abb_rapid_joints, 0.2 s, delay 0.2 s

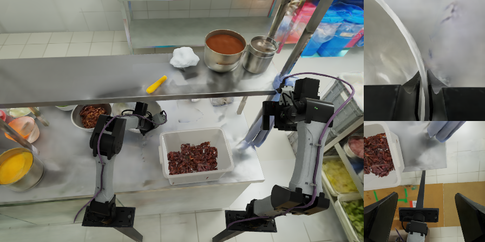R joints -10 85 111 -87 -6 -9, 277 -339 450, 51 1 -86, 0 -100 -2, 87. L joints -11 128 77 -11 16 52, 468 188 78, 39 -36 -85, -88 -43 -22, 7. Camera -162 16 1117, 56 -1 -83, 2 -100 3
T_ROB_R: MoveAbsJ [-10.2,84.7,111.5,-86.6,-6.0,-8.8], vmax, fine, tool0;
T_ROB_R: g_MoveTo 87.0;
T_ROB_L: MoveAbsJ [-10.9,128.5,77.3,-10.9,16.3,52.1], vmax, fine, tool0;
T_ROB_L: g_MoveTo 6.7;

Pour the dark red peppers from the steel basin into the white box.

T_ROB_L: MoveAbsJ [-11.4,130.7,76.4,-9.6,17.7,59.7], vmax, fine, tool0;
T_ROB_L: g_MoveTo 0.0;
